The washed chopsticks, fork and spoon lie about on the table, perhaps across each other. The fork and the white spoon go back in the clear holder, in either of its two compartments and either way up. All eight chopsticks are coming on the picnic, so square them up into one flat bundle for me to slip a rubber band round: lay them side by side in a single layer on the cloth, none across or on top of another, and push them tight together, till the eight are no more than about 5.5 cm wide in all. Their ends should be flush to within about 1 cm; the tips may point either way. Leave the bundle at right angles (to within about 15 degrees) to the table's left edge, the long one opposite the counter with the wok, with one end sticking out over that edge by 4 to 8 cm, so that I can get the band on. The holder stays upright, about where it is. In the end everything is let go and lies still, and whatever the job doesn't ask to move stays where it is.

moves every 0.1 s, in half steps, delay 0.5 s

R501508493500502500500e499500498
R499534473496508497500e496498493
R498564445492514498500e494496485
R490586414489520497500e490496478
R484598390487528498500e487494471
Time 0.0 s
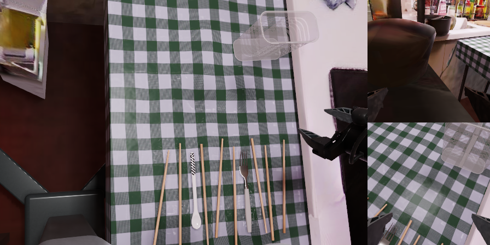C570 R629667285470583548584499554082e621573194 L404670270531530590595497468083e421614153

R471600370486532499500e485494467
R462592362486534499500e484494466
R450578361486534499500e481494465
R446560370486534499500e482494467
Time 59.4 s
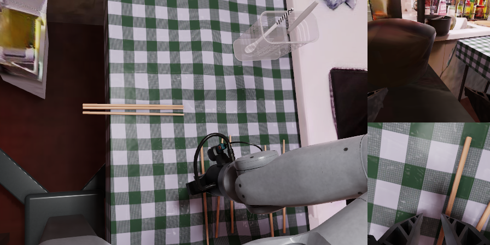C570 R582707249497600501598503518018e610570257 L404670270531530590595497468083e421614153

hold
hold
R499510498
R501520497498498501500
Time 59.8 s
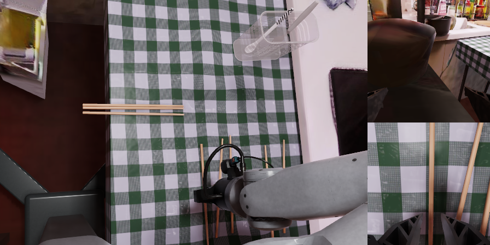C570 R584707245500600501600500506018e612570254 L404670270531530590595497468083e421614153

R504524498
R504524498
R501520497
R499518498
R500514500
R502510499
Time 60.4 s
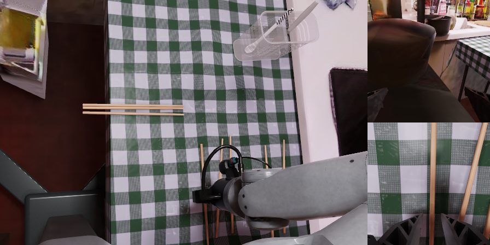C570 R584710244499600500600501507018e614573254 L404670270531530590595497468083e421614153

R502508499
R500506500500500500481
R501504502500500500481
R501502502500500500492
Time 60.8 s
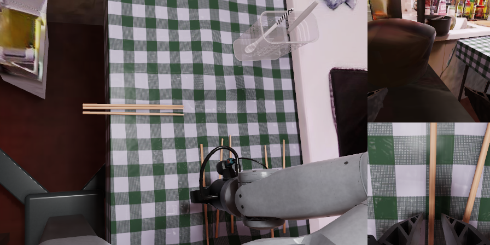C570 R584713244499600500600501507018e615577253 L404670270531530590595497468083e421614153

hold
hold
hold
R501488502
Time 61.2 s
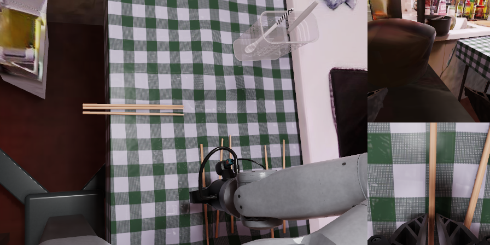C570 R584714244499600500600501507005e615578253 L404670270531530590595497468083e421614153

R501476502
R500470504
R499470507
R500482504
R500492504
hold
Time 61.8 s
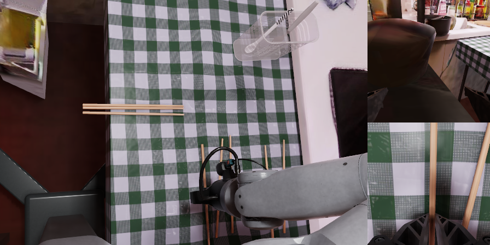C570 R585712243499600499600501507005e615576253 L404670270531530590595497468083e421614153

hold
hold
hold
R498500513502492499496e495498507
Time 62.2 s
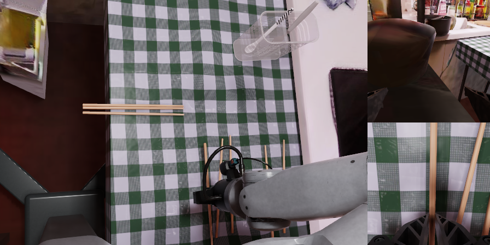C570 R585708244500600500600500507005e613571254 L404670270531530590595497468083e421614153

R491500543505472502496e481494524
R482500580506446503496e461486546
R468498610508424502495e437482565
R445498622508406502495e418484576
R422500617503396501495e402492580
R401504603500394496495e392500578
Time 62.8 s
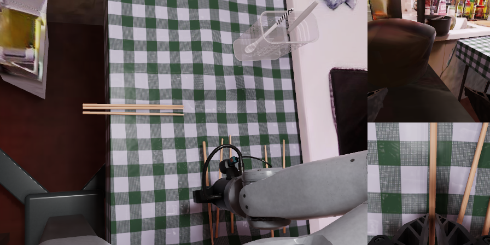C570 R583708247498600501599501515005e610570257 L404670270531530590595497468083e421614153

R384506589501396493495e386508570
R377506566501406493495e390514557
R384506546501420493495e401518544
R402506530502440495495e420518529
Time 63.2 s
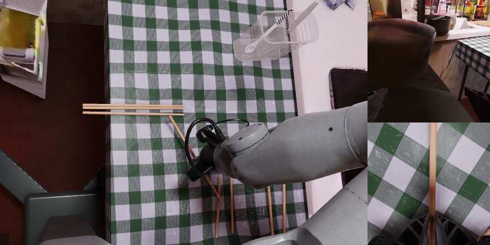C570 R573707269494600502570503571005e596568269 L404670270531530590595497468083e421614153

R436506516501464497495e450514518
R473504505499486498495e479508507
R494502501
hold
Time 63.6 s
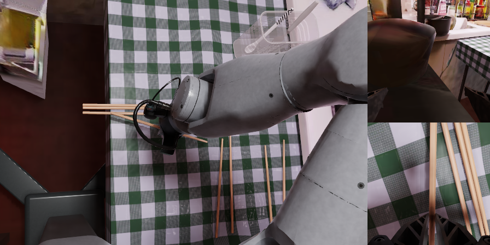C570 R550708284498600500510501599005e578569280 L404670270531530590595497468083e421614153

hold
hold
R499510507
R498518513
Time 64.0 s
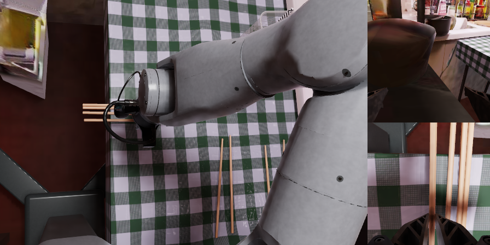C570 R542709286500600500495500600005e570571283 L404670270531530590595497468083e421614153

R497518511
R497516504
R499518503
R498512501
R498506505
R498504510
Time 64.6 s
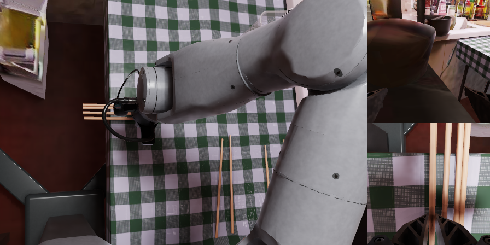C570 R542711288500600500495500600005e569573284 L404670270531530590595497468083e421614153

R497502511
R498500510
R498500505500500500514
R499500503500500500505
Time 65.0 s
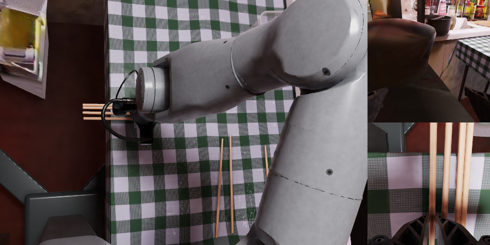C570 R542713288500600499495501600005e568575285 L404670270531530590595497468083e421614153

hold
hold
hold
hold
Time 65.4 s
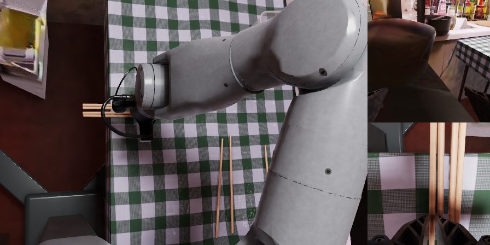C570 R542714290500600500495500600007e568576285 L404670270531530590595497468083e421614153

hold
R498490501
R500478500
R499470503503500501510
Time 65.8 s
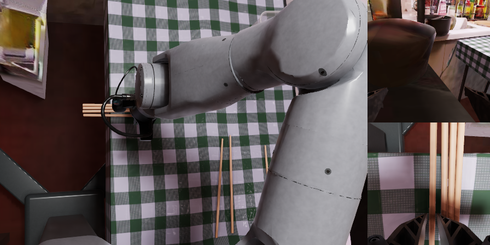C570 R542714290500600499495501600010e568575285 L404670270531530590595497468083e421614153

R501468502503500501510
R501474502500500500506
R501486502
R502496504
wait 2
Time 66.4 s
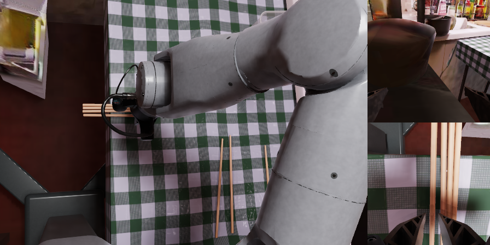C570 R541709290500600500495500600018e569572284 L404670270531530590595497468083e421614153

hold
R512498498500506500500e508496498
R543496491498524501500e527490490
R580496480496546502500e550484482
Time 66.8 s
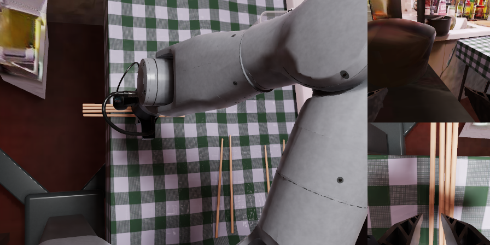C570 R541707290500600499495501600018e570570283 L404670270531530590595497468083e421614153

R611494470497566504500e571480471
R628492454498584505500e586478461
R632492438498598505500e595480449
R629494424499606503500e598484438
R616498408501610502500e597492432
R598502395501606497500e589500429
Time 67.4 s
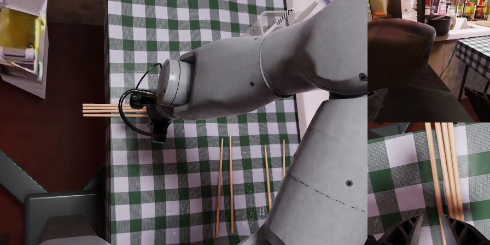C570 R555707286498600498524503597018e578567279 L404670270531530590595497468083e421614153

R578504388497596495500e579506431
R551504393495582496500e564510438
R531504411494564497500e546510450
R514504442495538498500e527508470
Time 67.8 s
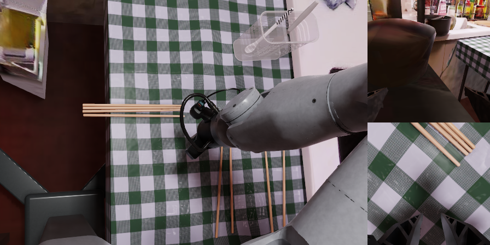C570 R581706272495600502584504554018e595565269 L404670270531530590595497468083e421614153

R504502478500514500500e511504487
R500500496
hold
hold
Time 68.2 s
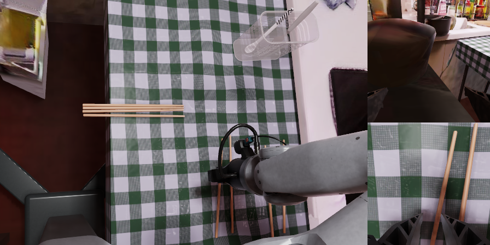C570 R593707251500600500600500498018e608565258 L404670270531530590595497468083e421614153

hold
R499510498
R501520497
R504524498
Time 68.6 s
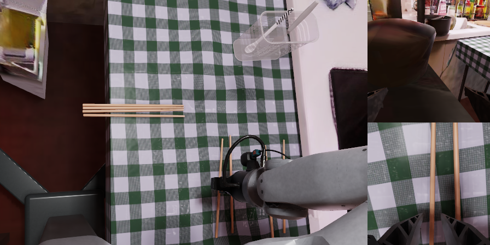C570 R594707249500600500600500492018e610567255 L404670270531530590595497468083e421614153

R504520498
R504518498
R503518496
R501514497
R502510499
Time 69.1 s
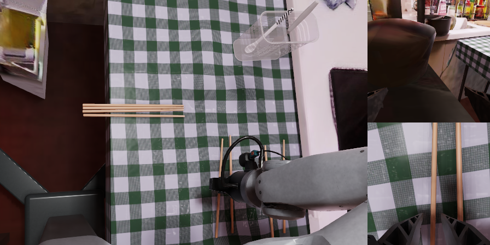C570 R594710248500600500600500492018e612569255 L404670270531530590595497468083e421614153

R502508499
R502506499499500498481
R502504499499500498481
R502502499500500500492
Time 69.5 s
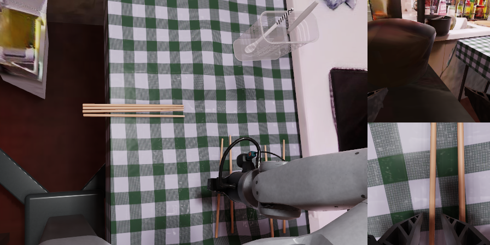C570 R594713248500600500600500491018e613572255 L404670270531530590595497468083e421614153

R502502499500500500495
R502502499500500500495
R502502499500500500495
R502488499
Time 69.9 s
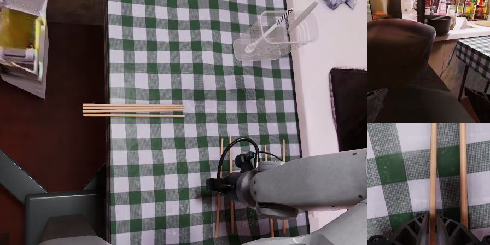C570 R594714248500600500600500492005e613574255 L404670270531530590595497468083e421614153

R502476499
R502470504
R503470505
R502482504
R502492504
hold
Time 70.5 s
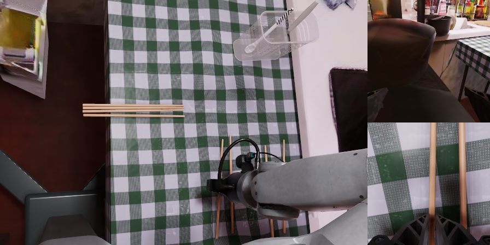C570 R594712247500600500600500491005e613572255 L404670270531530590595497468083e421614153

hold
hold
hold
R496500509500494500495e496498505
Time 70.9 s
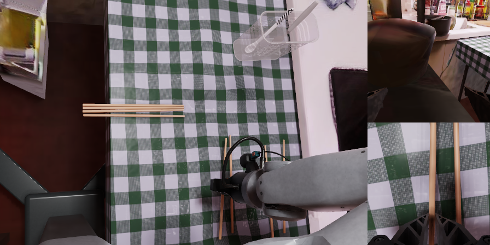C570 R594708248500600500600500492005e611568255 L404670270531530590595497468083e421614153

R483498532502474504495e484496517
R465498562501448506495e469494535
R450498584502426508495e452494551
R429498592501410506495e438496563
R413500588499398503495e426502569
R395504584500392500495e417510570
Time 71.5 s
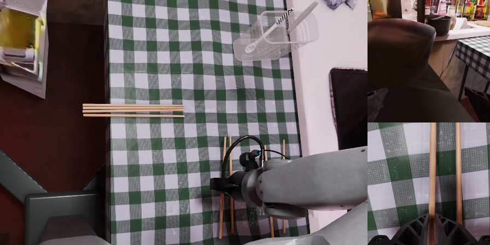C570 R592708250498600501600502499005e608567258 L404670270531530590595497468083e421614153

R385506573501392497495e411516566
R375508563503398496495e411522559
R376508553504408495495e417526549
R383508540505424497495e427526537
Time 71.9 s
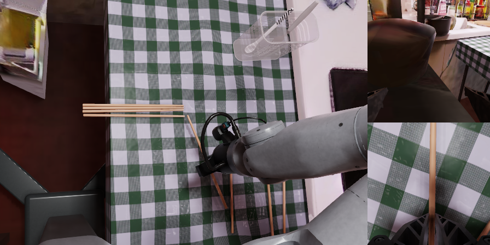C570 R578707267494600498581506558005e598567267 L404670270531530590595497468083e421614153

R404506529506446499495e442522527
R440504514504468500495e463514515
R475504504502488499495e485508506
R494502501
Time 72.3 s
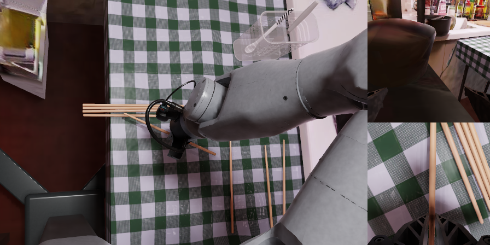C570 R555708281499600497521503598005e583569278 L404670270531530590595497468083e421614153

hold
hold
hold
R497510506
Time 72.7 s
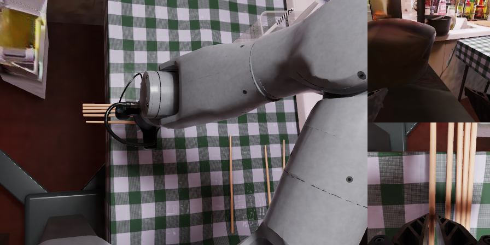C570 R542709285500600500495500600005e574572283 L404670270531530590595497468083e421614153

R495518512500498500495
R496518509
R497518506
R498518501
R498512501
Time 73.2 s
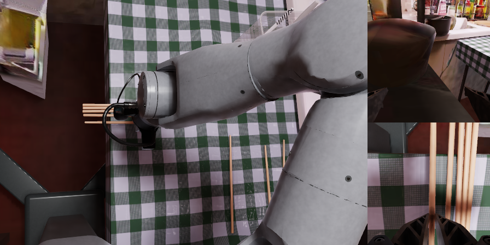C570 R542709285500600500495500600005e573573283 L404670270531530590595497468083e421614153

R497506504
R498504508
R498502508
R498502508
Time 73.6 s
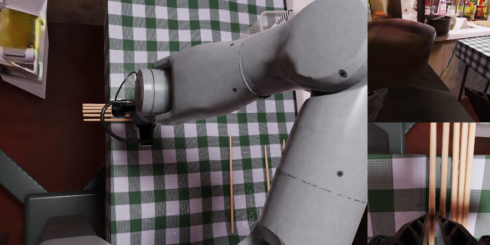C570 R541713287501600500495500600005e572576284 L404670270531530590595497468083e421614153

R498500505501500502514
R499500503501500502505
hold
hold
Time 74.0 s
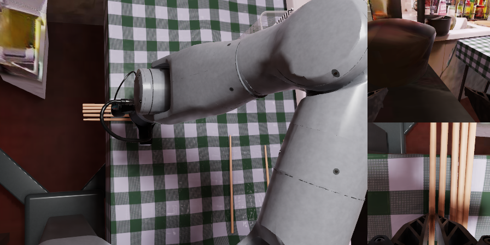C570 R541714288501600499495501600005e572577284 L404670270531530590595497468083e421614153

hold
hold
hold
R500490500
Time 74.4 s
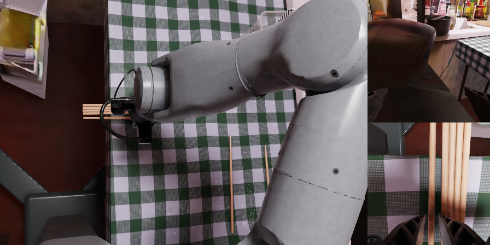C570 R541714288500600500495500600010e572577284 L404670270531530590595497468083e421614153

R500478500
R500470500500500500510
R503468501500500500510
R503474501499500498507
R501486502
R500496500
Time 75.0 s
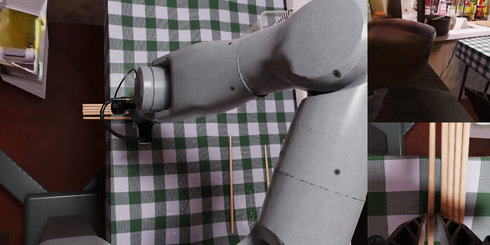C570 R541712288500600500494500600010e572576284 L404670270531530590595497468083e421614153

hold
hold
R506500494498504501500e504498498
R529502482494516501500e512496496
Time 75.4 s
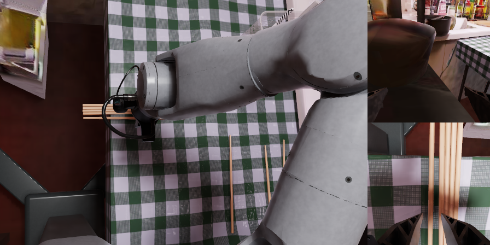C570 R541707289500600500494500600019e573572283 L404670270531530590595497468083e421614153

R559506466489532501500e525492491
R583508456487546500500e537490485
R600506444487560500500e546486480
R608502440489574501500e554484473
R613500435491582500500e558484469
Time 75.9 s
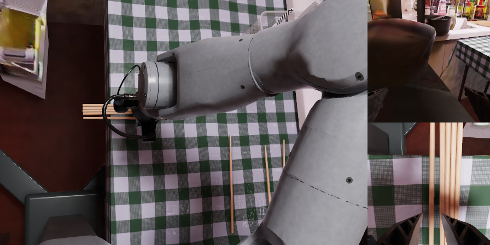C570 R543707287499600498499502600019e575571282 L404670270531530590595497468083e421614153

R613498435495588498500e561486465
R611496436500590496500e559488462
R608494435503588494500e556490461
R604494435504584491500e552492461
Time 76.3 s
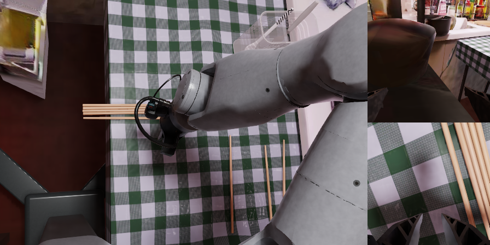C570 R561709276495599490540512591019e582569278 L404670270531530590595497468083e421614153

R595494436504574486500e545496465
R580494441504560486500e536496469
R559494450503546489500e528498476
R536496469502528492500e517498484
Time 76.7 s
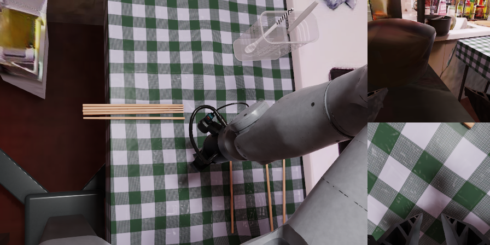C570 R583708263491599494587511548019e593567272 L404670270531530590595497468083e421614153

R513498486501510497500e508498494
hold
hold
hold
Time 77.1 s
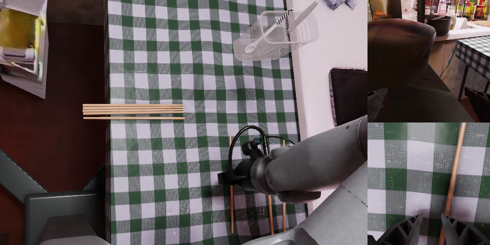C570 R600707252499600500600501506019e600566266 L404670270531530590595497468083e421614153

hold
R500510500
R502520499
R504524498
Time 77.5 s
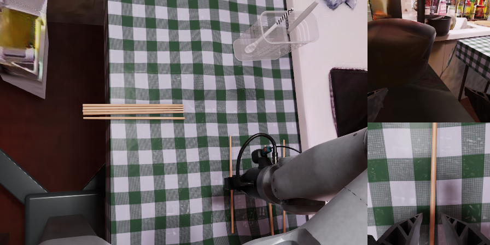C570 R602707250500600500600500501019e602566265 L404670270531530590595497468083e421614153

R504522495
R503520496
R502518499
R500514500
R502510499
R501508497
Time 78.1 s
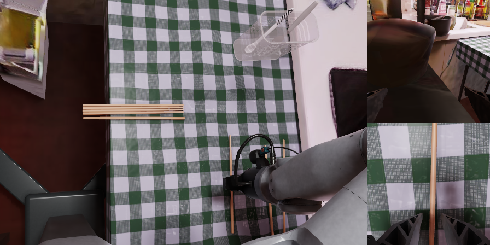C570 R602711250500600500600500501019e604569265 L404670270531530590595497468083e421614153

R502506499499500498480
R500504500499500498480
R500502500500500500492
hold
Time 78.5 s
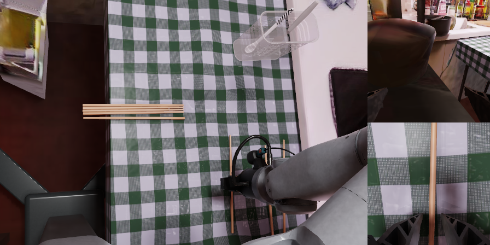C570 R602713250499600500600501501019e605572265 L404670270531530590595497468083e421614153

hold
hold
R502488499
R502476499
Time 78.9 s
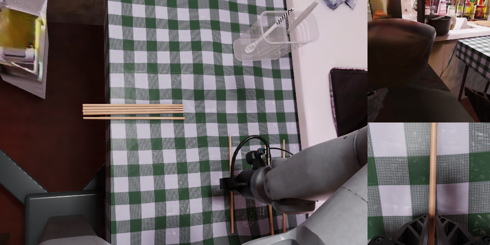C570 R602714250500600500600500501005e605572265 L404670270531530590595497468083e421614153

R501470502
R500470504
R500482504
R501492502
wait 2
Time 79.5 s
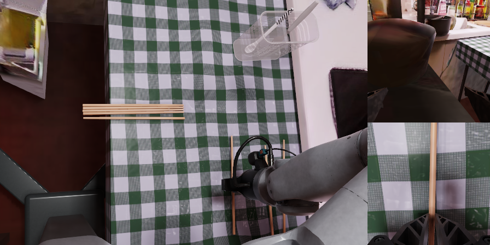C570 R602710249500600500600500501005e604570264 L404670270531530590595497468083e421614153

hold
hold
R492502506498494501496e496500505
R467504522497476506496e486500512
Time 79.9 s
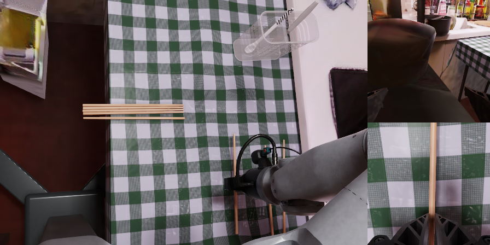C570 R602708250500600500600500501005e602567265 L404670270531530590595497468083e421614153

R437506543495452512496e474502523
R413506558493432513496e460504535
R396508565493416513496e449506541
R384508567496404509496e440510546
R378506568498398505496e436514546
R374504570504398503495e432516543
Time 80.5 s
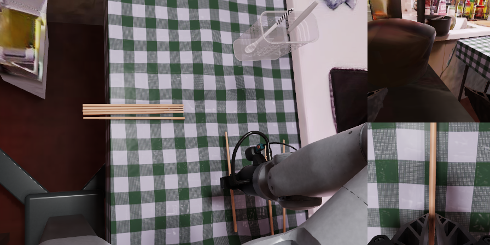C570 R596708254495600497598505518005e599567267 L404670270531530590595497468083e421614153

R373502573510404502496e432518539
R375500567513414500496e436518532
R385498557516430500495e445518525
R403496543514448501495e458516518
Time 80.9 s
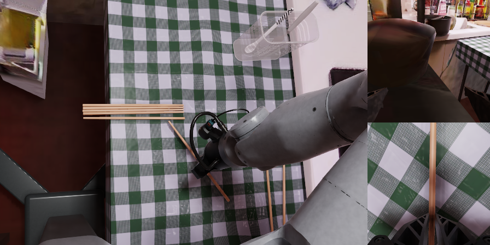C570 R573710266494599488565513575005e589569275 L404670270531530590595497468083e421614153

R439496526509470500495e474510511
R473500510503488501495e488506504
R494502501
hold
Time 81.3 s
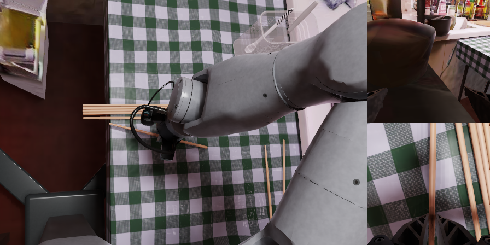C570 R550709280500600496508504600005e578571281 L404670270531530590595497468083e421614153

hold
hold
R499510507
R499518512
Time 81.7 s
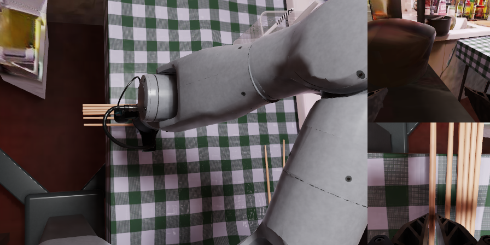C570 R542709283500600499495501600005e574573283 L404670270531530590595497468083e421614153

R500516509
R499516503
R498518501
R498512501
R498506505
R498504508
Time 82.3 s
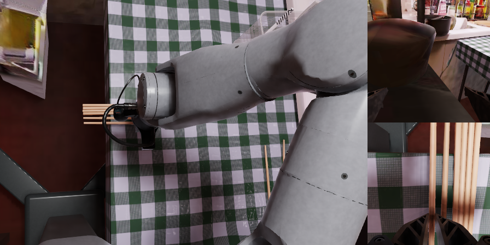C570 R542711285500600500495500600005e573575283 L404670270531530590595497468083e421614153

R498502508
R498500508
R498500508503498501514
R497500504503498501505
